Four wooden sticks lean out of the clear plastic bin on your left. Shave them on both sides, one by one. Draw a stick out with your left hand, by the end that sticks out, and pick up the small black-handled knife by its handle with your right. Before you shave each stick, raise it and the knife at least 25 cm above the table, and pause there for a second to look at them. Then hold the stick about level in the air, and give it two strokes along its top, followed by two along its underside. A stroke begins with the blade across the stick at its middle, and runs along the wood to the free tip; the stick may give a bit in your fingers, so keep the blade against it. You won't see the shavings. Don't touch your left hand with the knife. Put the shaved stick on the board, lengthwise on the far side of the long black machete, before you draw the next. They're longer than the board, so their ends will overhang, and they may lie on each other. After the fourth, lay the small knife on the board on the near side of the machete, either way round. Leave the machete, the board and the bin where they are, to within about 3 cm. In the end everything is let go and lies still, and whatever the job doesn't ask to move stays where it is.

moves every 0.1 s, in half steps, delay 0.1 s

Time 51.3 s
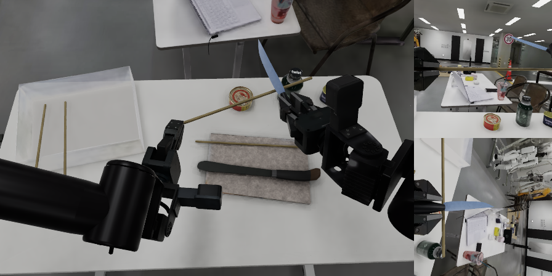C562 R542640347466539585593500537020e608640236 L487652340522514597507599484006e411595282

hold
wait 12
R497516494494502506490 L504506501503502500500
R496532487489504508490 L507514501504504501500
R495548483481506513490 L514538503506508503500
R493556482479508515490 L521554504507512504500
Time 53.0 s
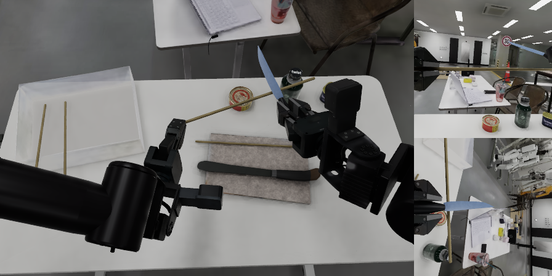C562 R541645345466543584593506535020e607642235 L488653341524511596506599487006e413597282

R495560480477508517490 L523566503507512504500e516548499
R493562479476508515490 L524568505508514503500e517554497
R495562480477510514490 L524574502507514504500
R492560477477508514490 L523570503508512506500
R490562479477508514490 L521558502507510504500
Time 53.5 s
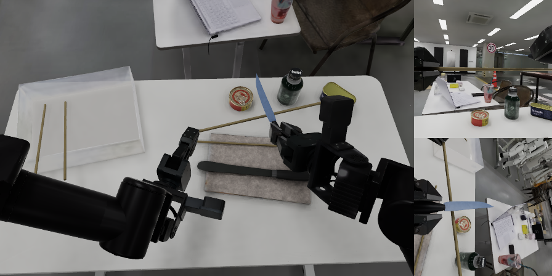C562 R539659340465554576594525525020e601648231 L495667343536503593502600496006e418606283

R493562482480508514490 L517550503506510503500
R490558487487504510490 L510532502504506501500e507528493
R492554494494502503490 L501520499e497522491
R499542496 L499508496
R506532497 L497504497
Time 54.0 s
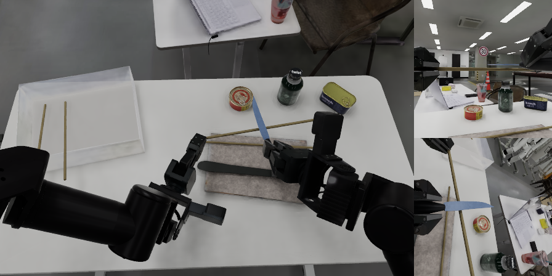C562 R538673337464560571592534518020e597651227 L499675344541499591500600500006e422612283

R534518503
R558514508
R576508512
R579508512
R576506512
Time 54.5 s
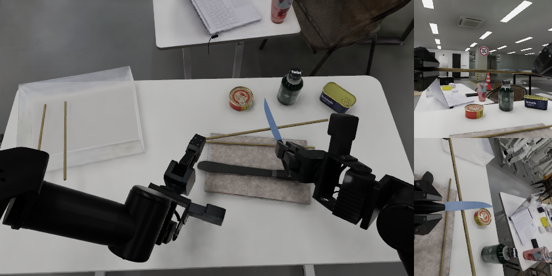C562 R548676339463560571592535518020e602648225 L498675344541500591500600500007e422613282

R576506512
R579506512
R579506512
R578506514
R578506514
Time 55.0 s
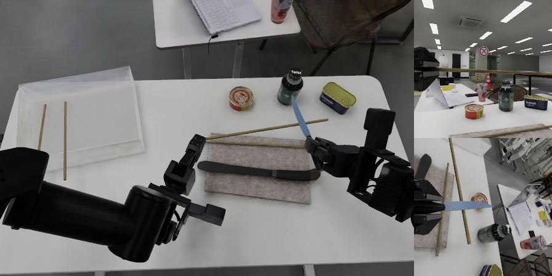C562 R566677342463560571592535518020e610642224 L498675344541499591500600500007e422613282

R576506512
R576506512
R576504512 Le493506496
R564488511 Le493506496
R548470509
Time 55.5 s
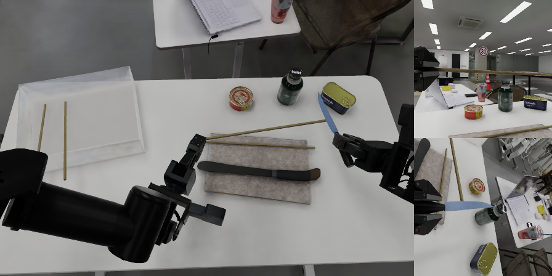C562 R583678345463560571592535518020e615636225 L499675344541499591501600500007e421613282

R514458503
R492452500
R458468494
R439486489
R424500485
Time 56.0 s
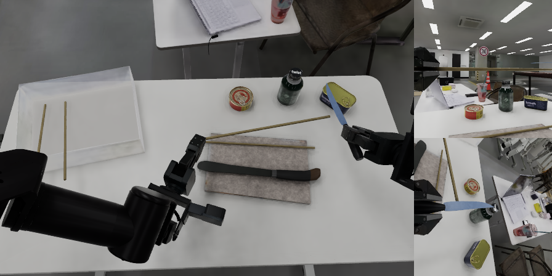C562 R582669345465561571593534517020e616635226 L498675344541499591501600500006e421613282

R424504485
R424502485
R425500486
R424498485
R421498485
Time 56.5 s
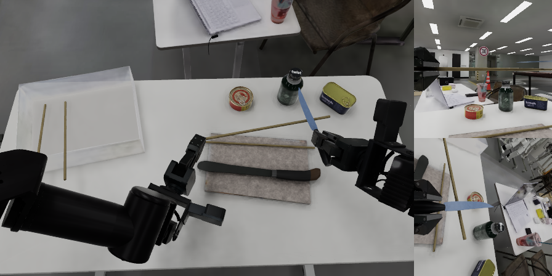C562 R564670342465561571593534517020e609642226 L498675344541499591501600500006e421614282

R424498485
R424500485
R422500486
R422498486
R435508488
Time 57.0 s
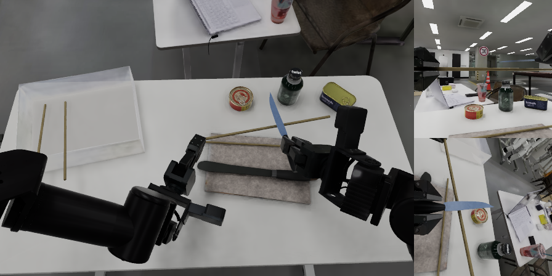C562 R546670338465561571593534517020e602648227 L498675344541499591501600500006e421614282

R444520491
R469530494
R487534496
R518526502
R537516503
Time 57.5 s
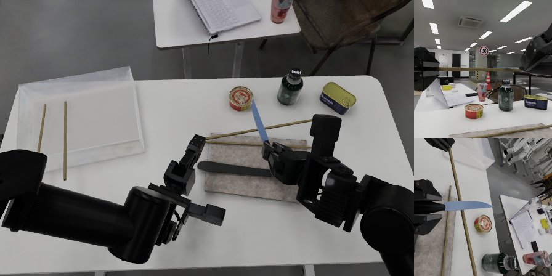C562 R538675337464560571592535518020e597651226 L498676344541500591500600500006e421614282

R564510508
R576508512
R579508512
R576506512
R579506512
